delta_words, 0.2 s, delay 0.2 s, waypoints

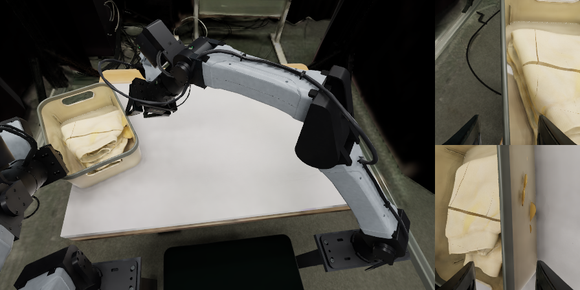R -175 441 369, -68 73 1, 68 63 38, 46. L -351 453 233, -31 67 67, 87 -7 48, 45. Camera 563, 5 84 53, 100 -6 0

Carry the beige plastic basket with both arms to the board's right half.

R left 15 down 20 tipaway 0 close 1 L left 6 down 16 away 14 tipaway 0 open 1
